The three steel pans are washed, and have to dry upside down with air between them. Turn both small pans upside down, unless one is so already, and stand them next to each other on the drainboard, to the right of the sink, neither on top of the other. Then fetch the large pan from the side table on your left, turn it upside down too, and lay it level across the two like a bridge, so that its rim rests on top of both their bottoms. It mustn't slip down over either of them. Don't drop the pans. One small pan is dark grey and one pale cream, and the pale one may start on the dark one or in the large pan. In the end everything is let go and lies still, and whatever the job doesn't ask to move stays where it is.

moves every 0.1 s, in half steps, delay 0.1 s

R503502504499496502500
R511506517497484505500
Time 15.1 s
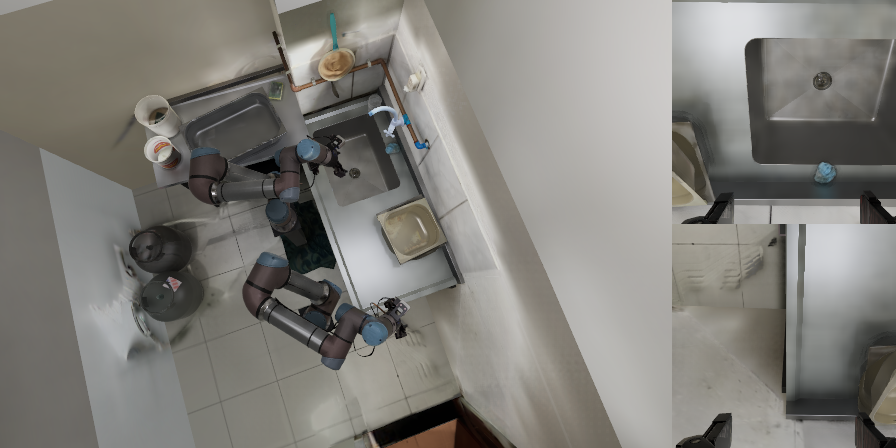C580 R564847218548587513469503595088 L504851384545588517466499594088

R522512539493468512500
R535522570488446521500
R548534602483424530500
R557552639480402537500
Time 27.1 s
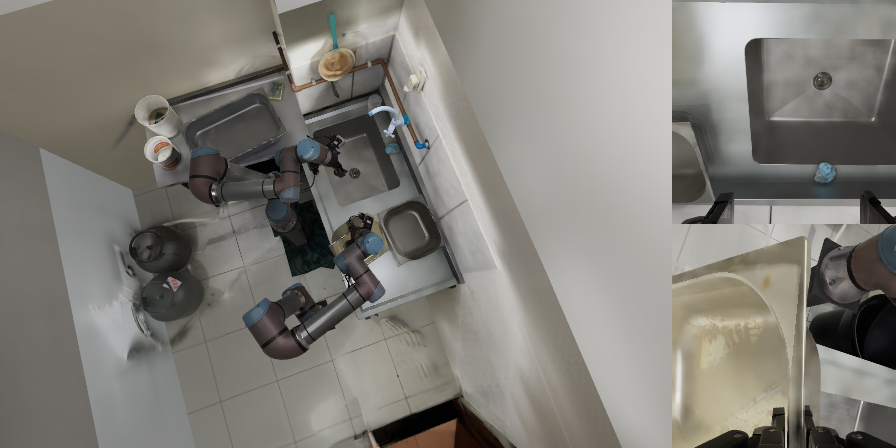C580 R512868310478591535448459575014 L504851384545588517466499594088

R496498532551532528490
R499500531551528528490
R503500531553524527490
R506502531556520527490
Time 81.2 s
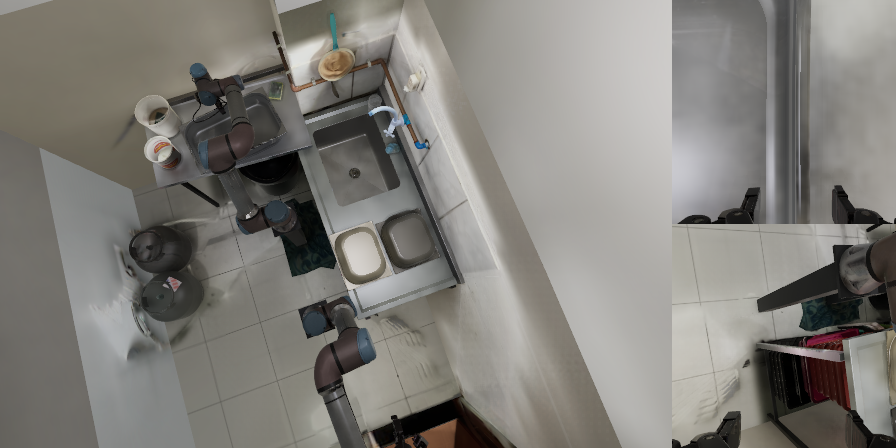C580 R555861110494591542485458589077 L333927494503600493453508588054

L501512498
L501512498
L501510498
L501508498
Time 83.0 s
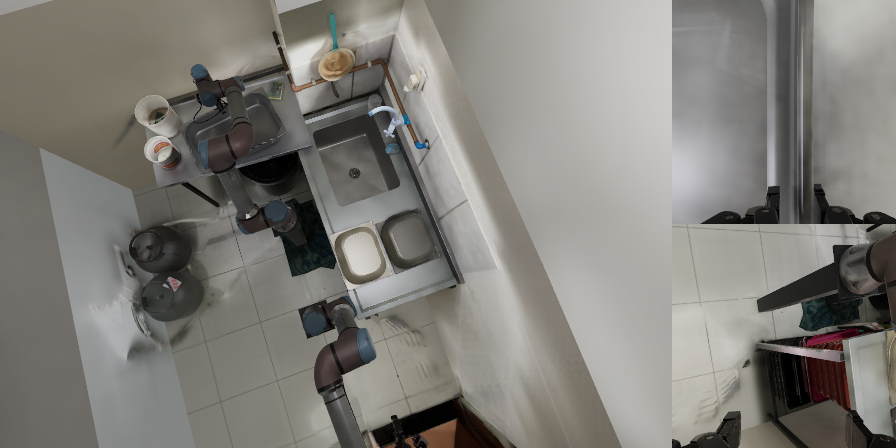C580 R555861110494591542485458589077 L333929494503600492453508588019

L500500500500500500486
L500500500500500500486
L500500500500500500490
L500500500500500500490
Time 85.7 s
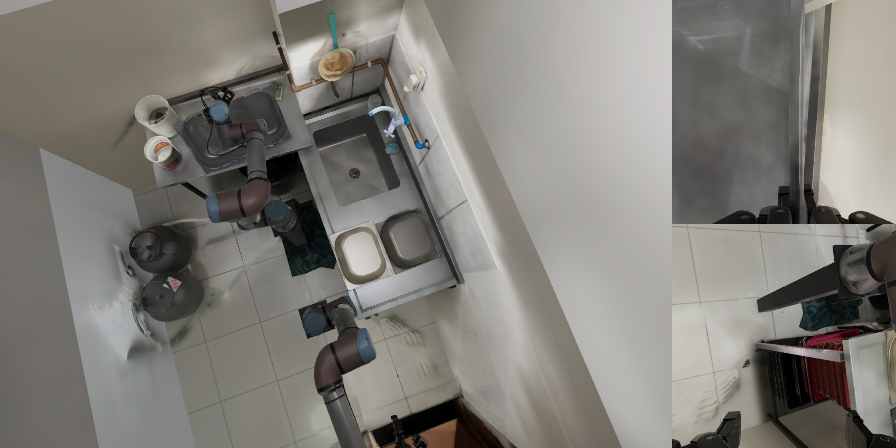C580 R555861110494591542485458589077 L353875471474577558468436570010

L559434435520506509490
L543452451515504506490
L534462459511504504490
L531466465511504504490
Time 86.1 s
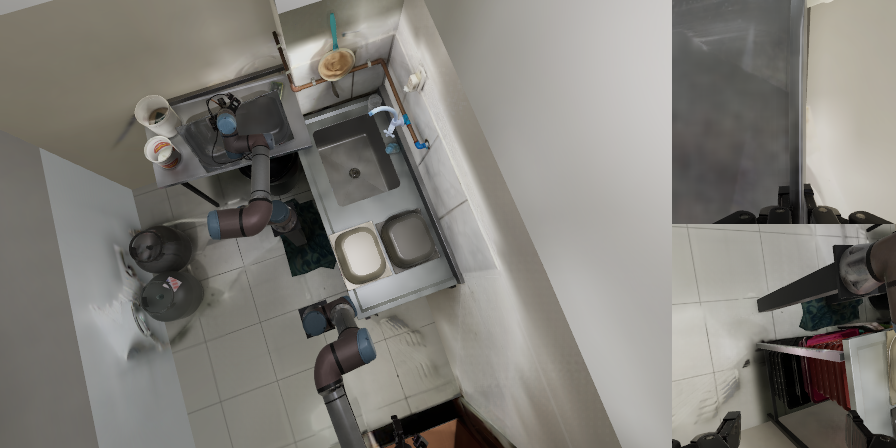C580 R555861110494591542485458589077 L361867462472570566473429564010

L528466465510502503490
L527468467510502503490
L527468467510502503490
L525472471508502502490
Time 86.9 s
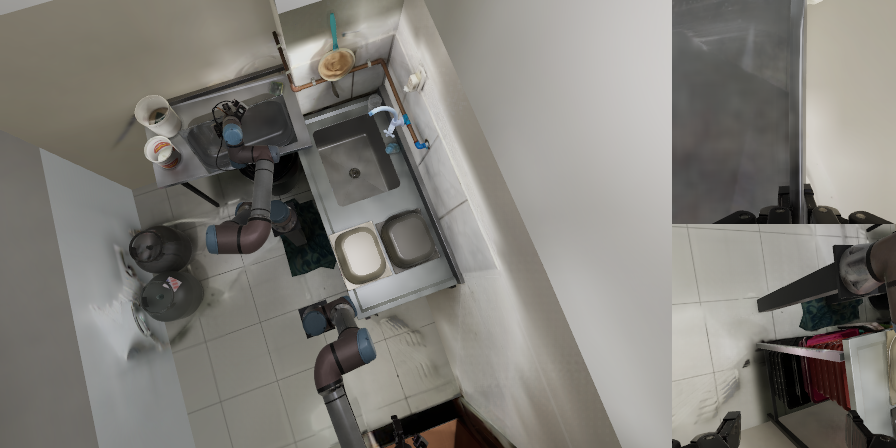C580 R555861110494591542485458589077 L371858451472563572477423559010

L568398410516506504490
L559402418512506502490
L539426442508504502490
L523446463506502501490
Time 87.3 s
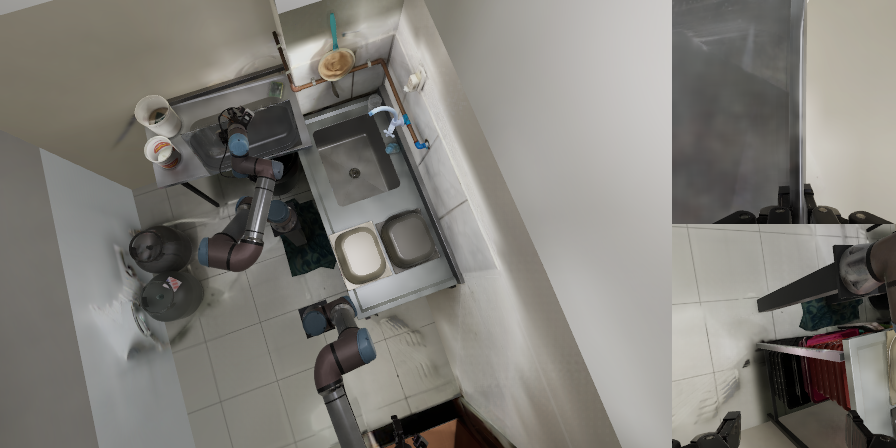C580 R555861110494591542485458589077 L379847441473559576480419556010

L512466479
L506478490
L503484495
L500488496
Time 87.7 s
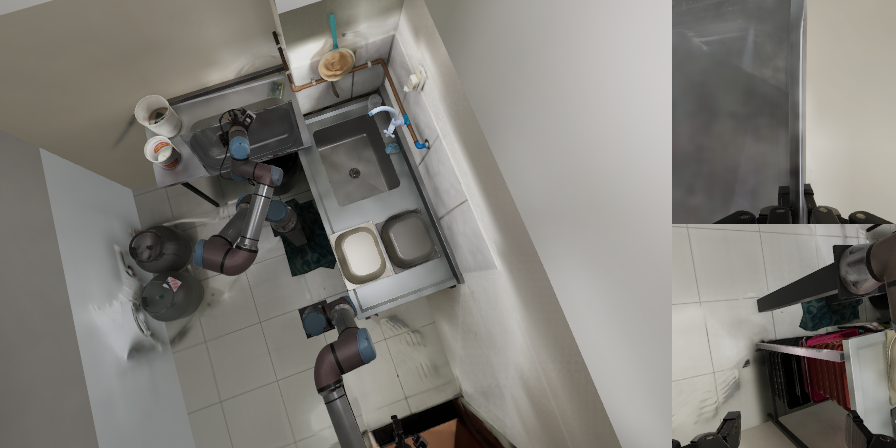C580 R555861110494591542485458589077 L381844439473558577481419555010

L499490497
L498494499
hold
hold
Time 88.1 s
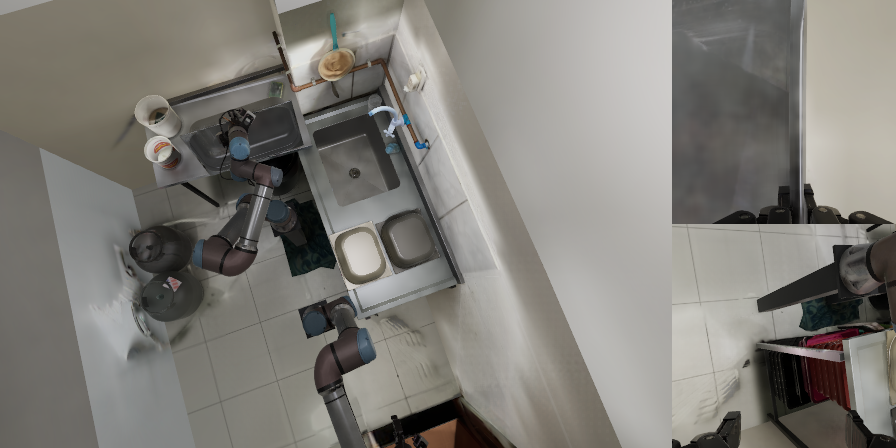C580 R555861110494591542485458589077 L381842438473558577481418554010

hold
hold
hold
hold
hold
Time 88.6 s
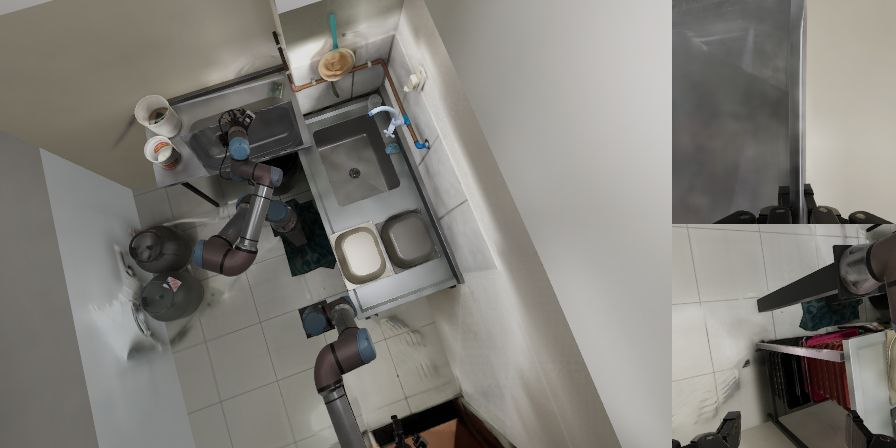C580 R555861110494591542485458589077 L381842438473557577481418554010

L505504503
L517504507500504500490
L536504513498508499490
L561506522498514499490
L586508530498518499490
L613510535497524498490
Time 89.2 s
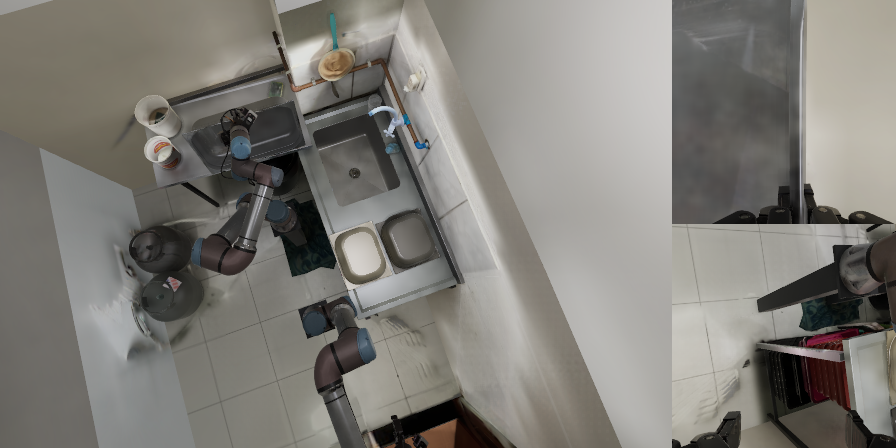C580 R555861110494591542485458589077 L384842440475558578482418555010

L641510539497528498490
L666512539497534498490
L691510535496538500490
L715510525496544500490
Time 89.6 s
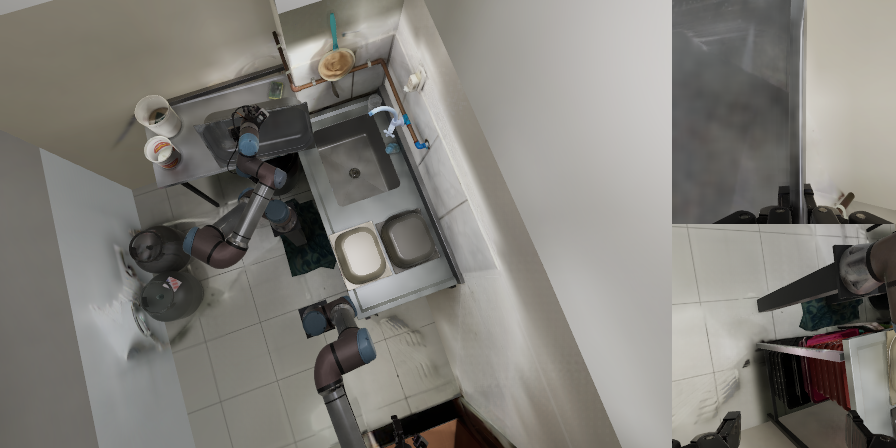C580 R555861110494591542485458589077 L400844445485559579488419558010

L736510512496548500490
L754510497496552500490
L769510478497554501490
L709508474497542501490
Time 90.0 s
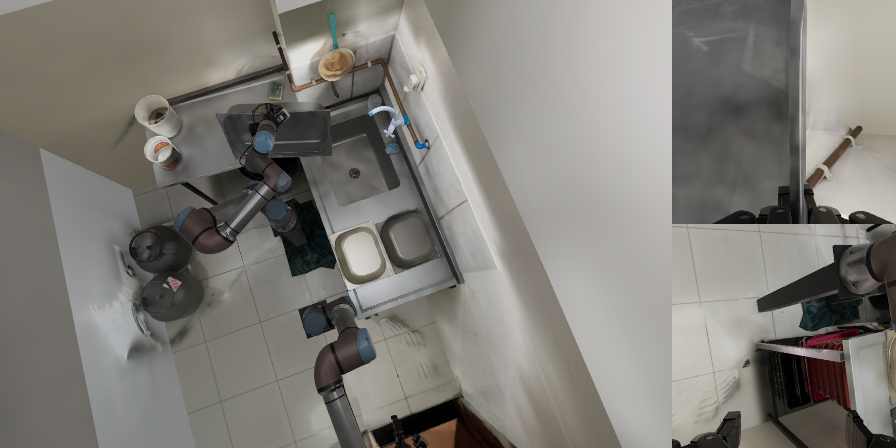C580 R555861110494591542485458589077 L431845447503561580501420561010

L714506457499544502490
L721506435499546502490
L745504409502552501490
L695502421502542501490
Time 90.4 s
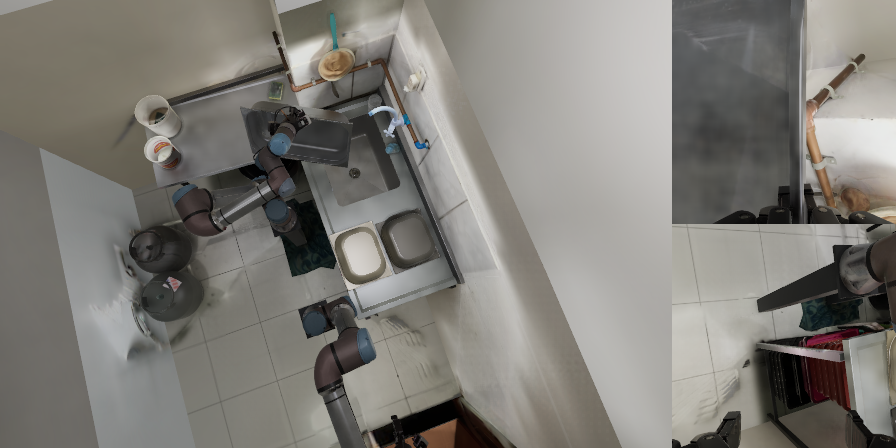C580 R555861110494591542485458589077 L455846443516561578511421560010

L704502401502546501490
L706500376502548501490
L721500346504554500490
L675498371503544499490
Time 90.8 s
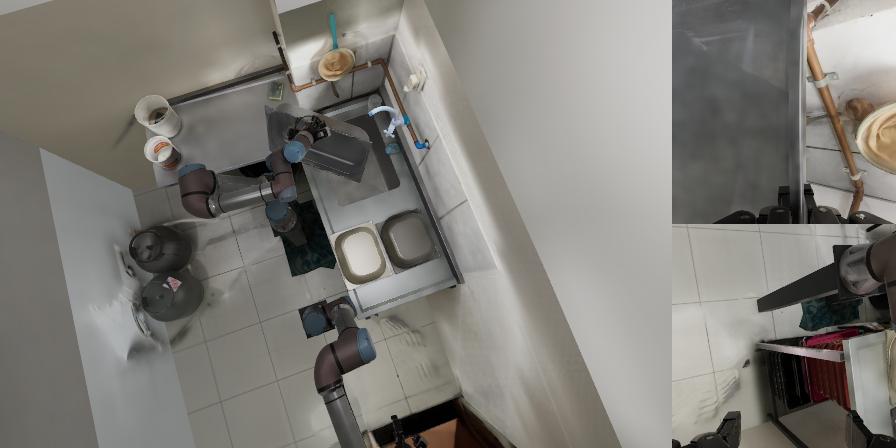C580 R555861110494591542485458589077 L480847431530561573523421556010

L673498349504548500490
L666496329505550498490
L669494299505554498490
L631494335504544497490
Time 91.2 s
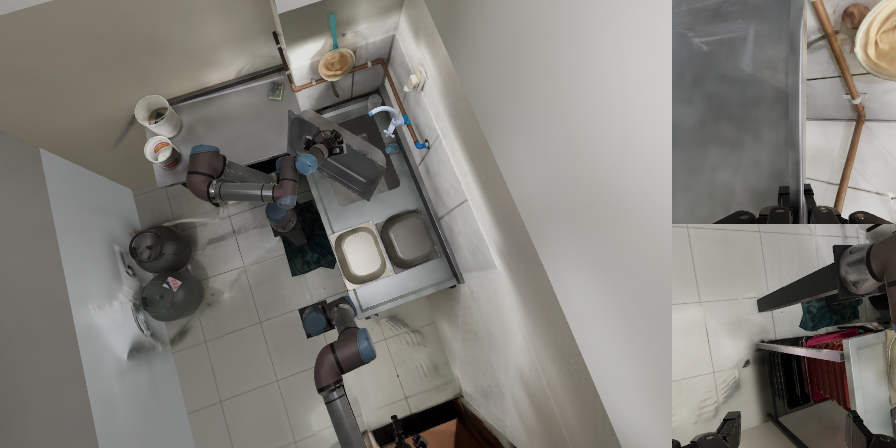C580 R555861110494591542485458589077 L503847413545560567534420549010

L624494317505546496490
L612492306505546496490
L608492285506550494490
L599490269506552494490
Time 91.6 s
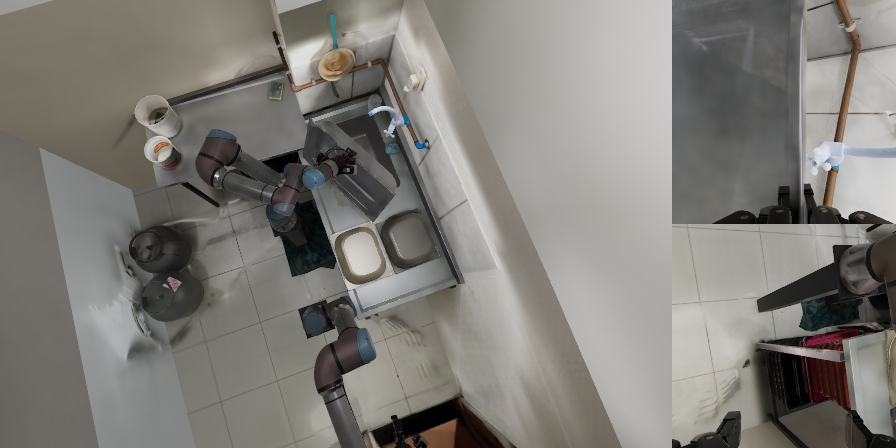C580 R555861110494591542485458589077 L519846391558558557541419541010

L583488265506552494490
L564488270507550492490
L547488284504546493490
L532488303504542493490
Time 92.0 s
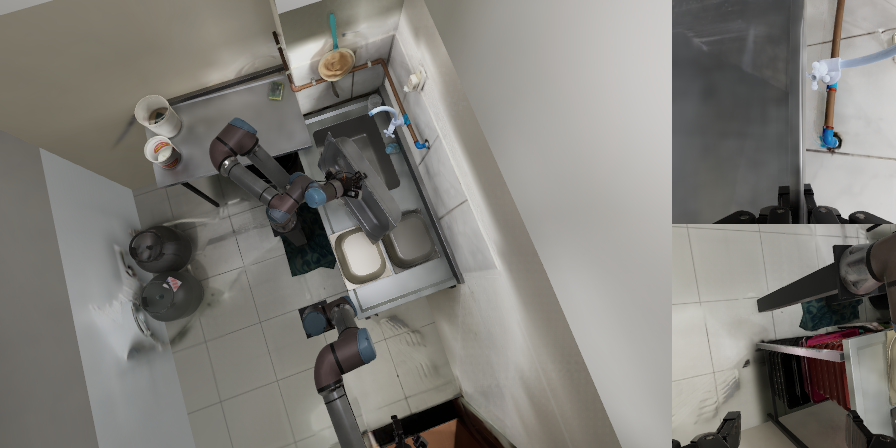C580 R555861110494591542485458589077 L530846363570555545547417529010

L519488325504538493490
L511490353503532495490
L505492384503526495490
L501492416502518497490
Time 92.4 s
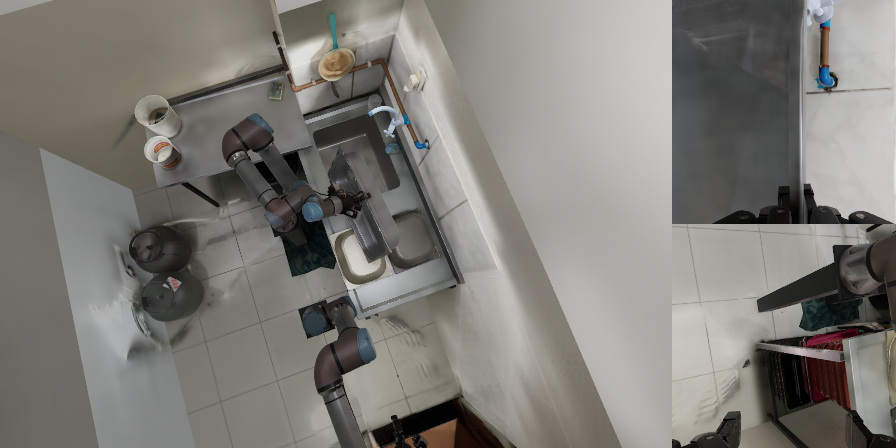C580 R555861110494591542485458589077 L533844342578553533549415521010

L500494447502512497490
L500496470501506498490
L499496486
L499496493
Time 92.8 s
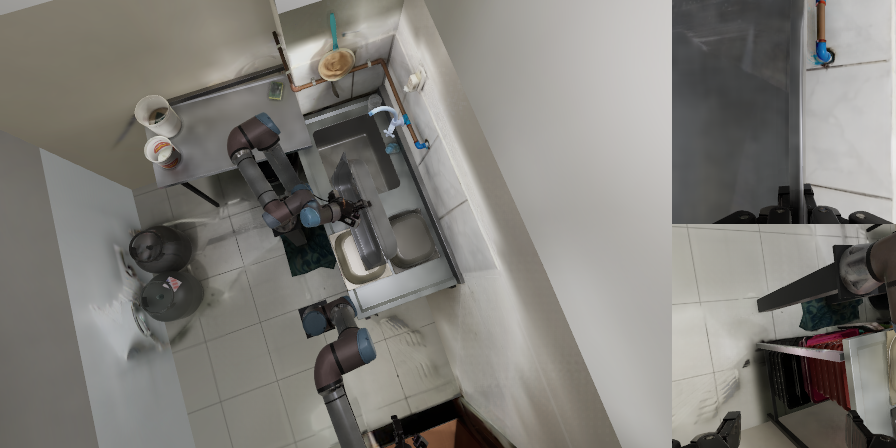C580 R555861110494591542485458589077 L533844334581552528549415517010

L499496497
hold
hold
hold
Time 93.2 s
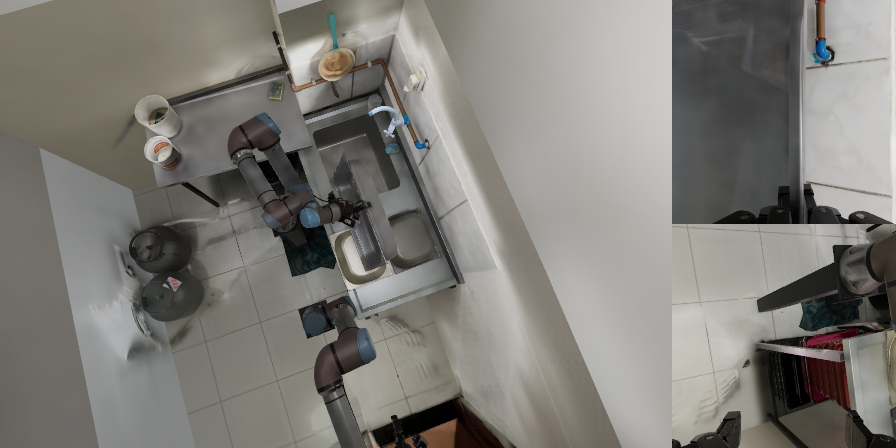C580 R555861110494591542485458589077 L533844333581552528549415517010

L503498504501498498490
L507498508502494497490
L515494515506486494490
L523488524508478490490
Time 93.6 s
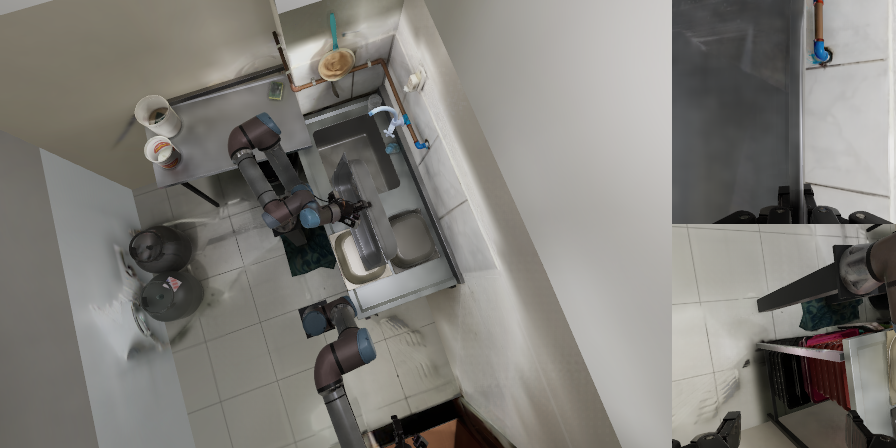C580 R555861110494591542485458589077 L533843333581551529548414517010

L534482533512470486490
L543474538516464479490
L554464539520460472490
L562456537524458465490
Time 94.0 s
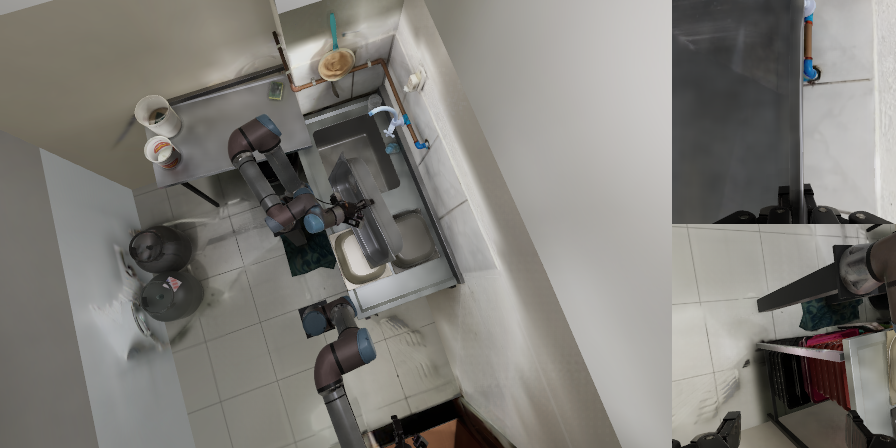C580 R555861110494591542485458589077 L537841337580545540541411518010

L572448531527460460490
L582444521530464455490
L593442506532470451490
L603444488533480449490
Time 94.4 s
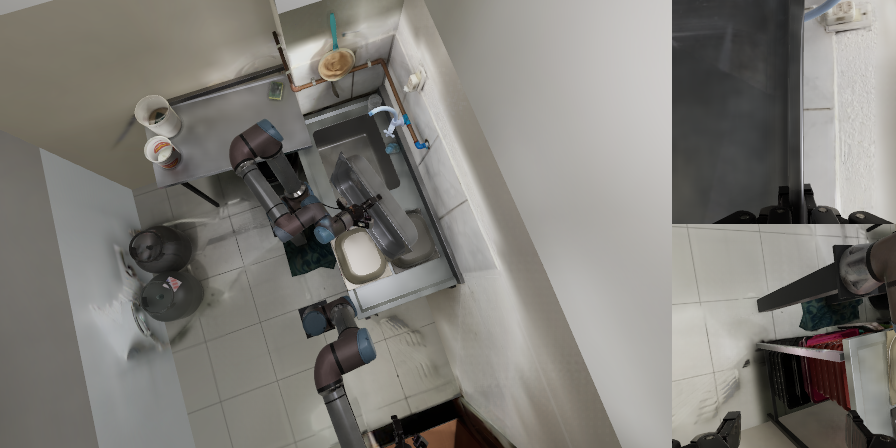C580 R555861110494591542485458589077 L545835340577527558524404514010

L613450469534490448490
L623462452533500449490
L632478436531510453490
L639496424527520460490
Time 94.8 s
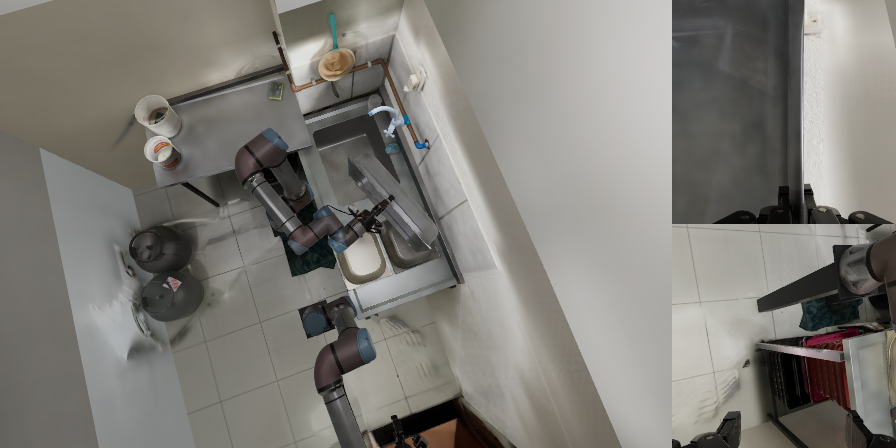C580 R555861110494591542485458589077 L558829337576502565502400501010

L642518414523530467490
L643540408519536474490
L639558406514540483490
L630574410509540489490
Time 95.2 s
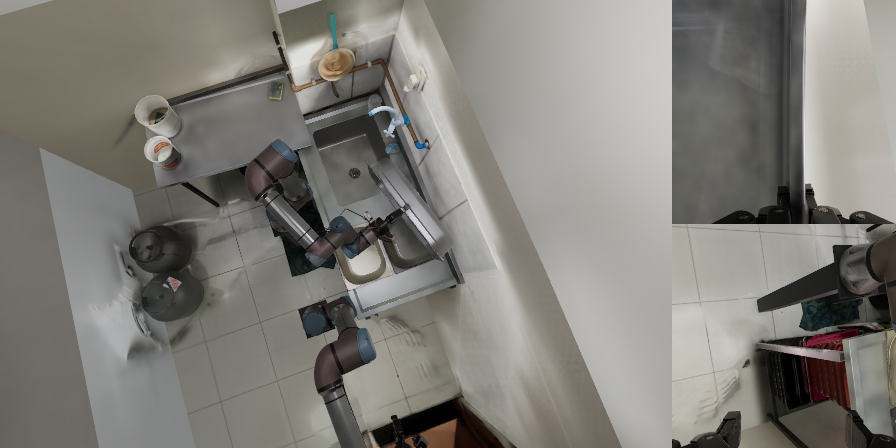C580 R555861110494591542485458589077 L575829327581483556486401491011

L620584416505540496490
L605588426500536500490
L589586439498532503490
L569576454497526505490
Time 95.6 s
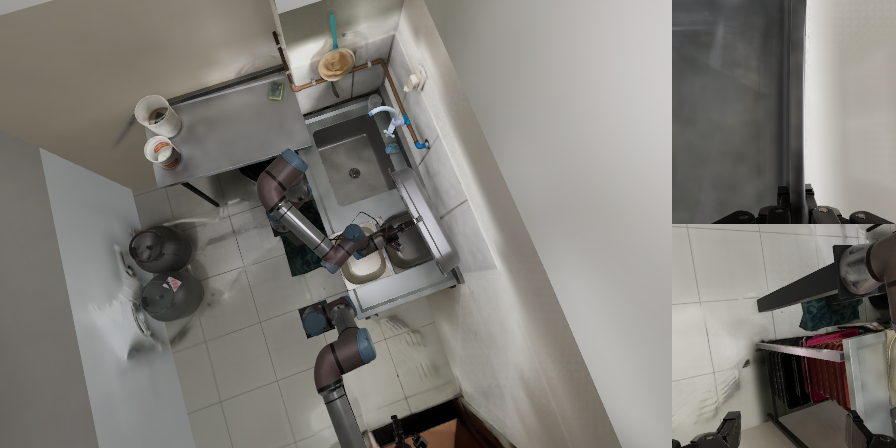C580 R555861110494591542485458589077 L589838316589479541481402491011

L550558468498518503490
L532538483498510503490
L517522494
L509512500
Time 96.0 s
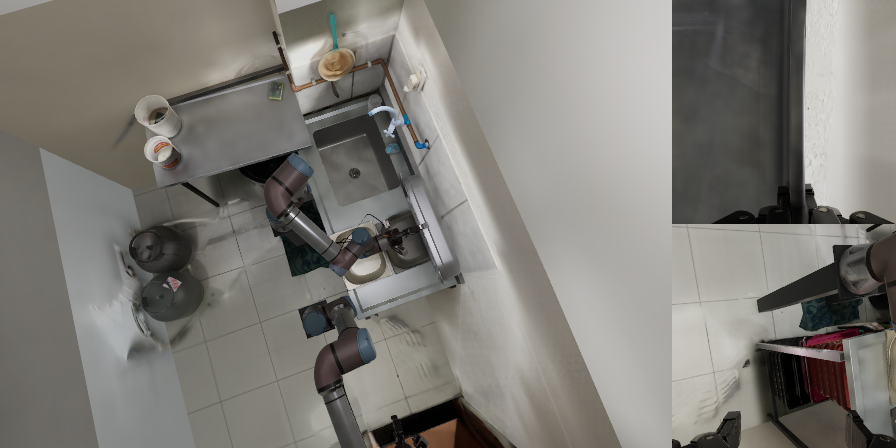C580 R555861110494591542485458589077 L596846311592481533482402493011

L505506503
L502502505
L502502505
L502500505
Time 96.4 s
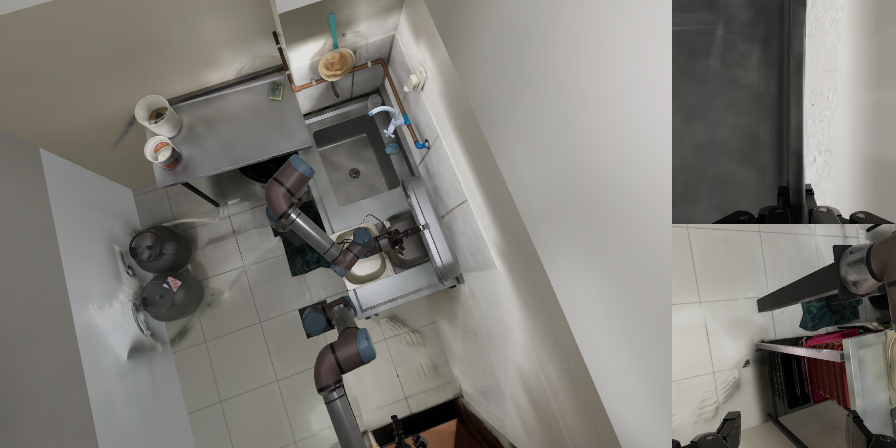C580 R555861110494591542485458589077 L597847311593481532482402494011

L500500504
hold
hold
hold
hold
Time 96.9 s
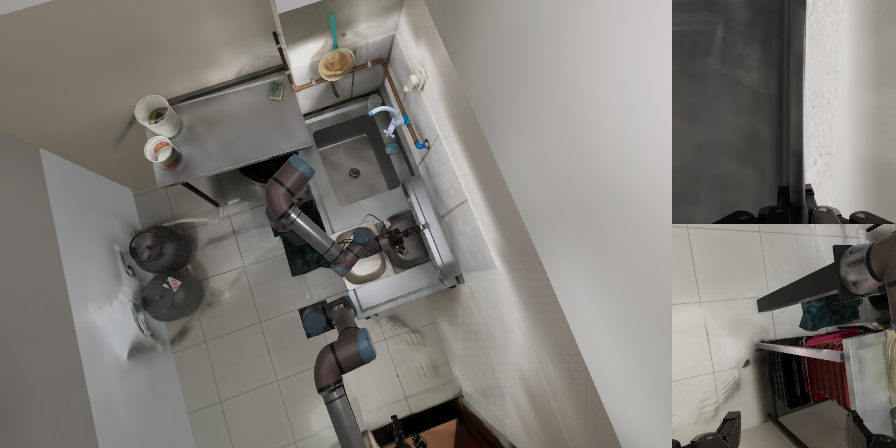C580 R555861110494591542485458589077 L597847312593481533482402494011

hold
L502512501
L505522503
L494526499
L482526495
L475520491
L466516488
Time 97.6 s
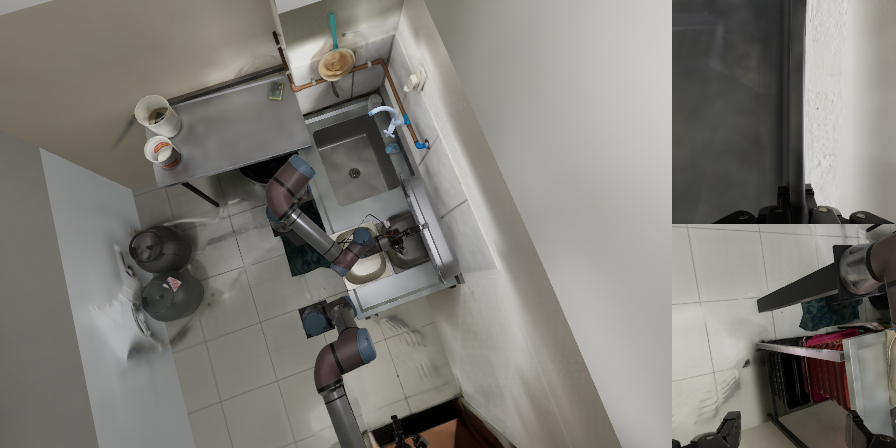C580 R555861110494591542485458589077 L597849312592481533482402494011

L460512485
L462512486
L460514485
L458514486501502503490
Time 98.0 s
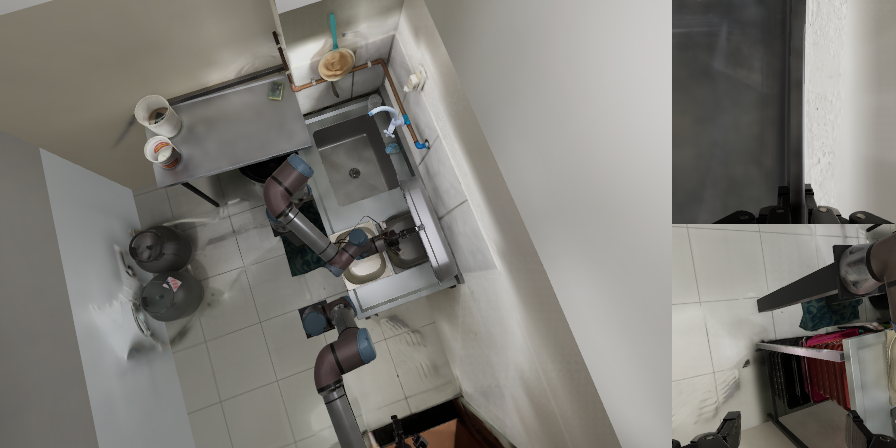C580 R555861110494591542485458589077 L592850310592481533482402494010

L456516485500502504490
L460514485
L460516485499502506490
L460518485499500506490
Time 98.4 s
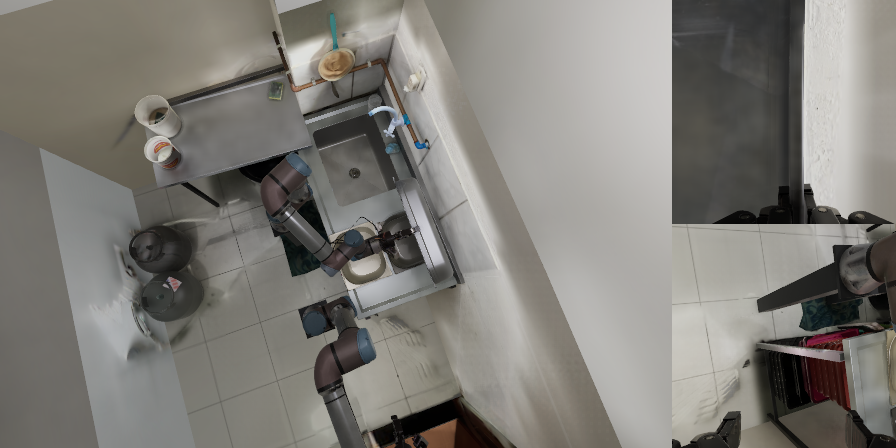C580 R555861110494591542485458589077 L588852309593482532483402494010

L458520486498500508490
L458522486498500508490
L456524485498500508490
L456524485498500508490
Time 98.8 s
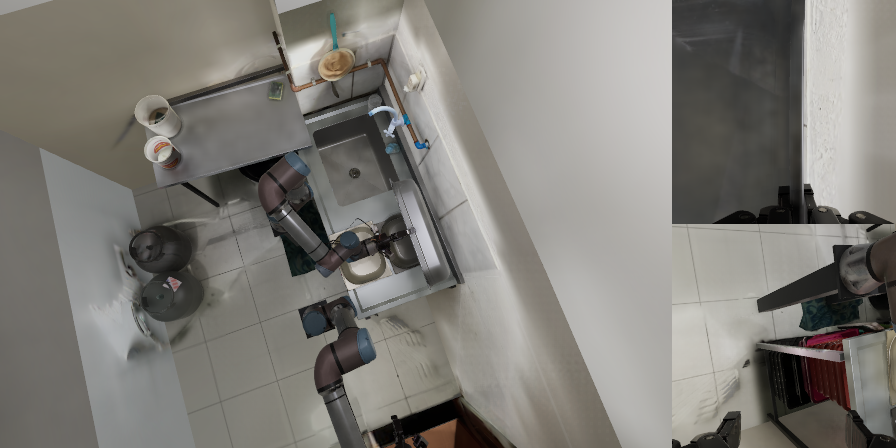C580 R555861110494591542485458589077 L583853307593484533485401495010

L456524485499500511490
L456526485498500512490
L456526485498500512490
L456528485497500514490
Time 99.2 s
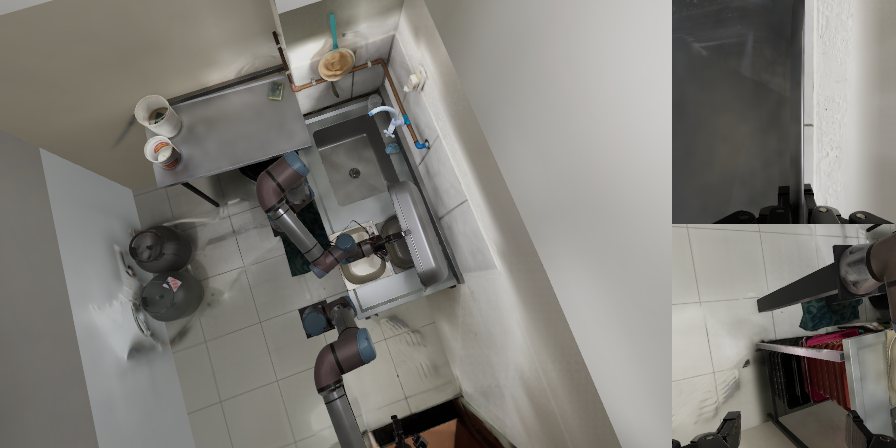C580 R555861110494591542485458589077 L577856305594489533490401497010

L456528485497502514490
L456530485497500514490
L466524488498500512488
L466524488499500511488
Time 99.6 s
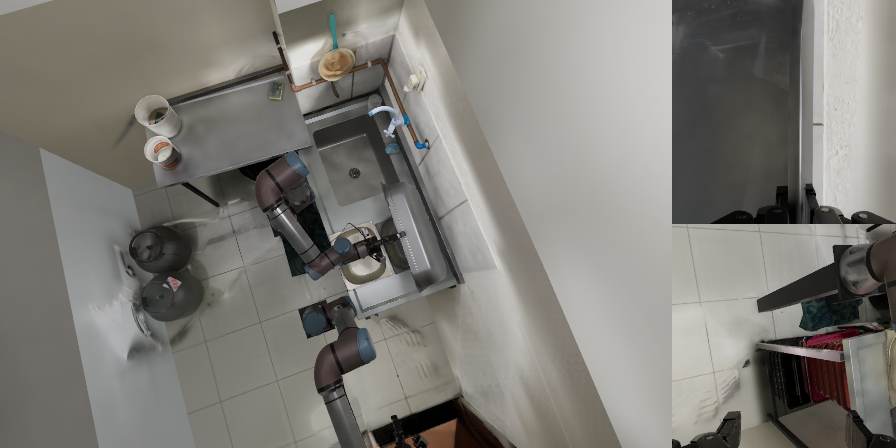C580 R555861110494591542485458589077 L573858303594494533494400499013

L466524488499500511486
L464526487498500512486
L460528485498500512485
L466524488498500512490
